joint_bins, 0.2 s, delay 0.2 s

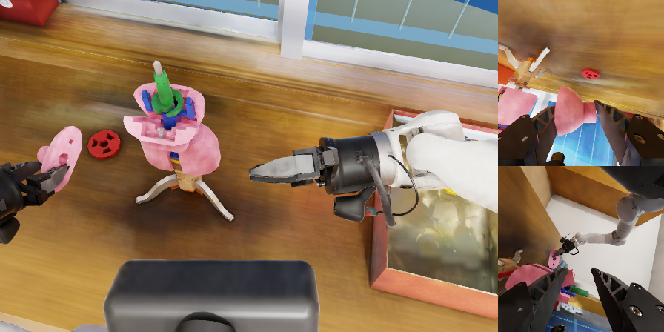R joints 5 -22 -31 -109 -59 -32 -49, 312 -31 284, -13 99 -6, -35 1 94, 44. L joints -55 -32 119 -109 63 36 22, 403 342 131, 77 -40 -50, 32 92 -24, 47. Camera 0 -25 854, 49 2 -87, 2 -100 -1

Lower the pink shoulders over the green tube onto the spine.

128 128 128 128 128 128 128 140 127 119 130 122 146 140 131 4
